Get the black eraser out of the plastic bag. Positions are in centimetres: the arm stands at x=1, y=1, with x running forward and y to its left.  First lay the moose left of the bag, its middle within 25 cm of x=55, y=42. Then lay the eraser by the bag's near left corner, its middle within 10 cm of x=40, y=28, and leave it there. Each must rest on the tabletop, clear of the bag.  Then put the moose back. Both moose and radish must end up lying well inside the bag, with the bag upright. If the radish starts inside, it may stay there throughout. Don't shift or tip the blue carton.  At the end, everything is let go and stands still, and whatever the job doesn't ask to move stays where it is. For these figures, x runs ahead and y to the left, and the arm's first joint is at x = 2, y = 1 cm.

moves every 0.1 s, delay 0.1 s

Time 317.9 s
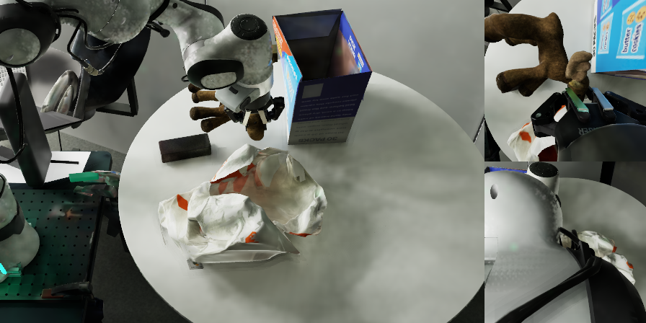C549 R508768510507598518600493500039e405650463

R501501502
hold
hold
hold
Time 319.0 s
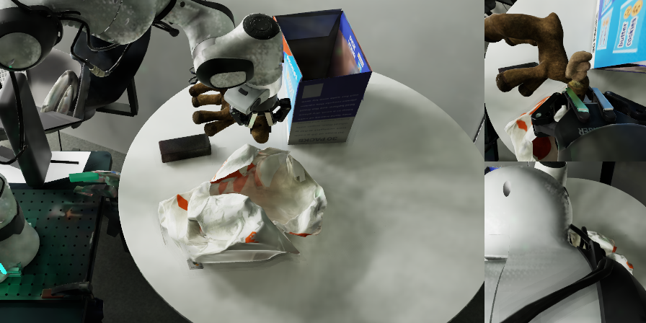C549 R511765504503599516600496508039e407651461

R530483466496485506490
R533486468497484507490
R535488469497484507490
R537489469497484507490
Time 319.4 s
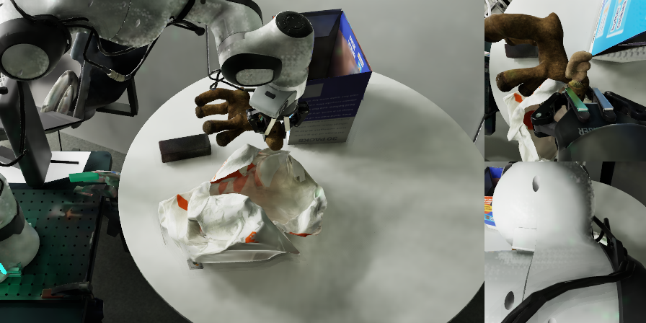C549 R518758492494599512597503522039e412654459

R538490470498484507490
R540491470498484507490
R540493472498484507490
R540498471499482507490
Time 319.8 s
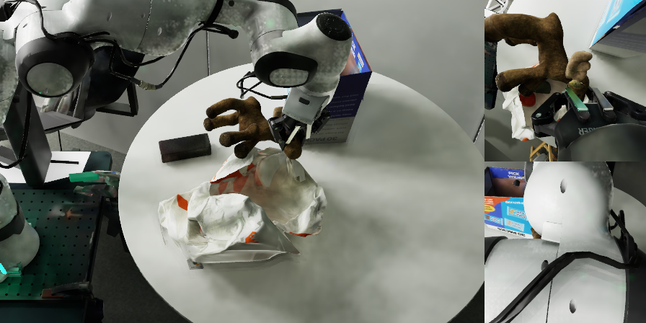C549 R527754481485598509592511537039e422663457

R540502470500480506490
R534505477501483505490
R524516480502481501490
R515526483504479498490
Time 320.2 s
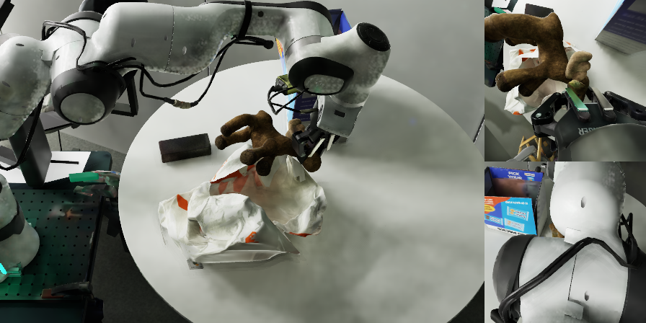C549 R535753471477597506584516552039e433675455

R499534489504479493490
R489537495505481489490
R481532499504485489490
R469527501504487490490
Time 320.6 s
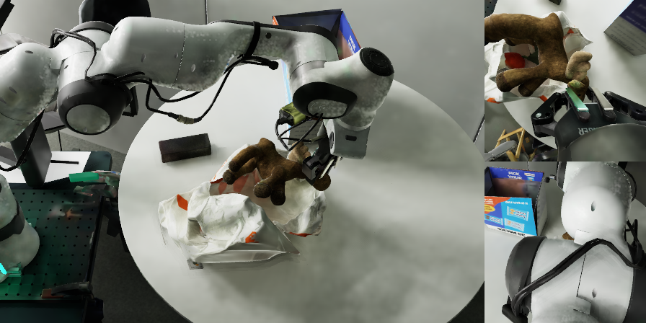C549 R539764466482598506574509567039e434677453

R465520502503489491490
R465517502503491491490
R469512502502493493490
R473510502502495494490
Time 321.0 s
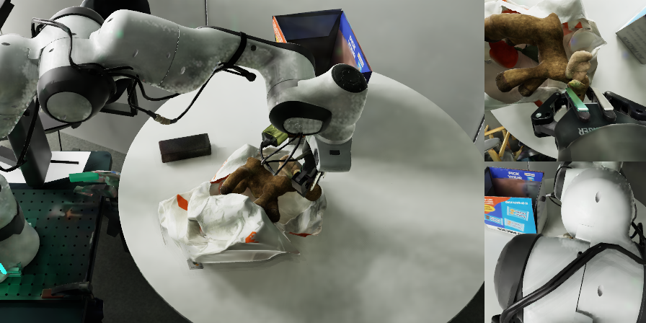C549 R535772465490599507567501574039e429669452

R477508502502496495490
R481508502502497495490
R484507502502497496490
R485506503502498496490
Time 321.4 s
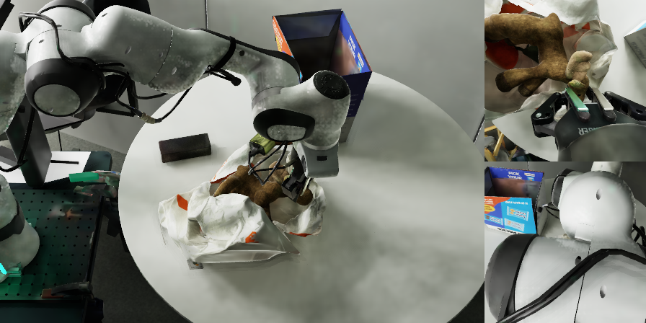C549 R530776465493599508564499577039e425665452

R487505503502498496490
R487505503502498496490
R488503503502498496490
R490501503502499497490
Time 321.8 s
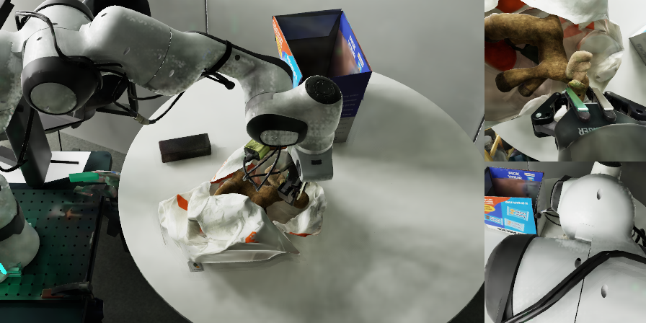C549 R529779465494600508562498578039e425664451

R491498503502500497490
R492497503502500497490
R493496503502500498490
R493496504
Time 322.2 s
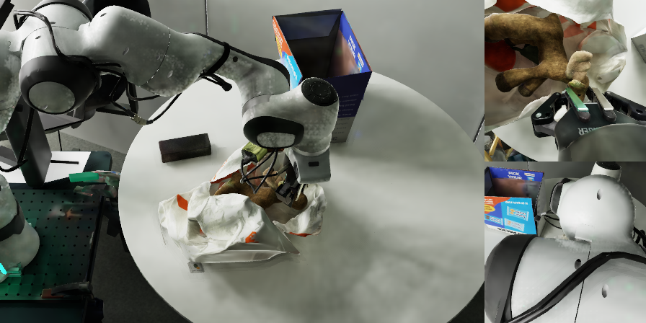C549 R528780465495600508562497578039e424663451

R493497503
R494499502
R496500501
R498501501
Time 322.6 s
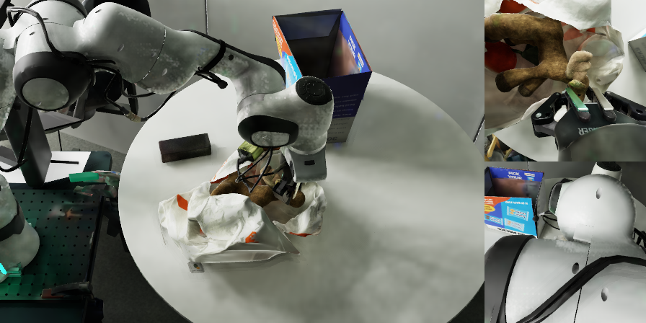C549 R526778466497600509562495578039e422662451

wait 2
R502501500
R502501500
R502501500
R502501500
R502501500
R502501500
R502501500
R502501500500500500520
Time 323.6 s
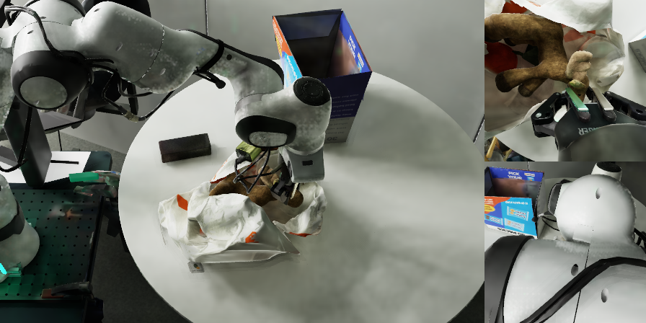C549 R526779466497599510562495578039e421661451

R502501500500500500520
R502501500500500500520
R502501500500500500512
R502501500
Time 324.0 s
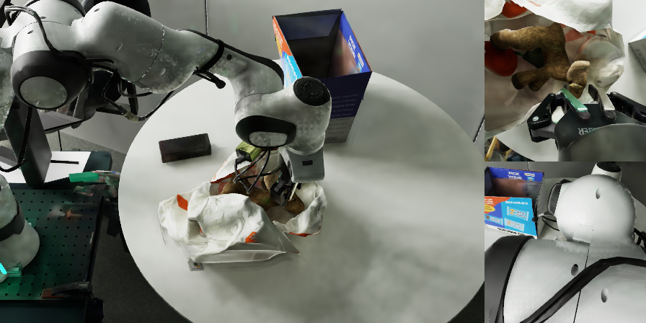C549 R526779466497599510562495578057e421661451

R502501500
R502501500
hold
hold
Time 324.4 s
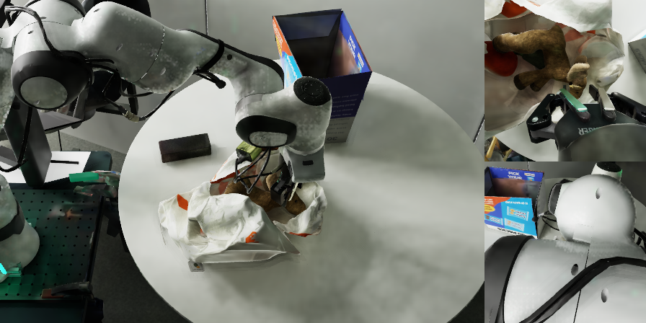C549 R526778466497599510562495578059e422661451

hold
hold
hold
R499488499
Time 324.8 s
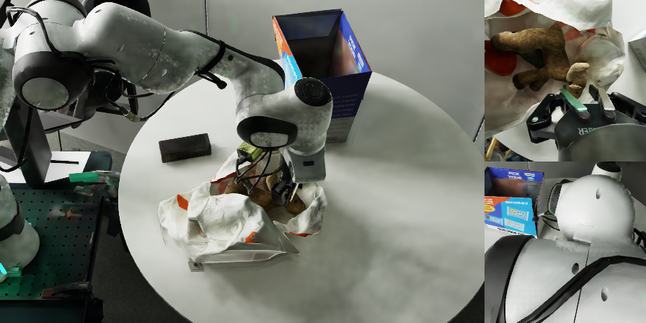C549 R526779466497599510562494578059e422662451

R499476498
R497459497
R492444496
R487433496
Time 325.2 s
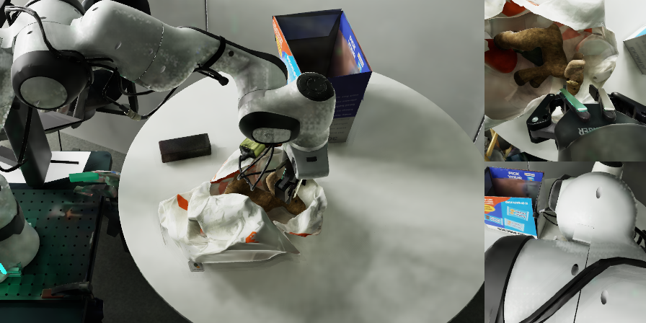C549 R528774466498600510562494578059e421661451

R484428497
R483427497
R484429497
R487451497
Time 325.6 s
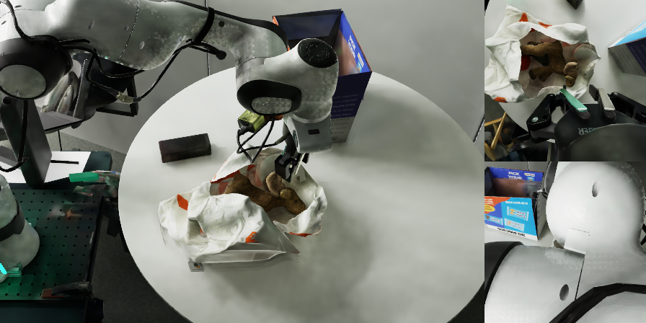C549 R527753465498599510561493579059e414655451

R489472497
R490491497
R491500497
R492501497
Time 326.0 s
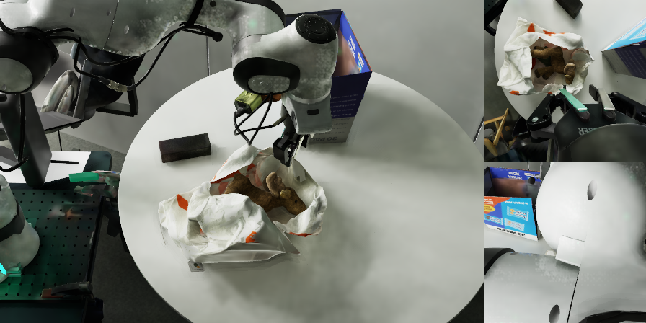C549 R526744465499599510561493579059e411653451

R492501497
R494500498
R495500498
R497499499
